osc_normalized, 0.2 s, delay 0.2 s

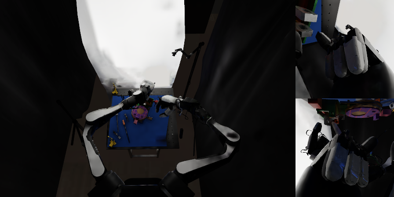R 396 -99 168, -53 82 -19, -85 -53 6, 22, tips 47 98 66, 49 50 71, 27 75 4, 40 74 -11, 54 71 -26. L 556 -24 125, -14 -41 -90, 93 -36 2, 29, tips 30 -103 72, 28 -50 74, 13 -73 13, 26 -76 -3, 41 -77 -15. Camera -139 -24 1206, 53 0 -85, 0 -100 0

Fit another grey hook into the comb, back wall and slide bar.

[0.000, 0.000, 0.000, 0.000, 0.000, 0.000, 0.43, 0.000, 0.000, 0.000, 0.000, 0.000, 0.000, 0.000, 0.000, 0.000, 0.000, 0.000, 0.000, 0.000, 0.000, 0.000, -0.002, 0.002, -0.002, 0.002, -0.006, 0.005, 0.21, 0.000, 0.000, 0.000, 0.000, 0.000, 0.000, 0.000, 0.000, 0.000, 0.000, 0.000, 0.000, 0.000, 0.000, 0.000]
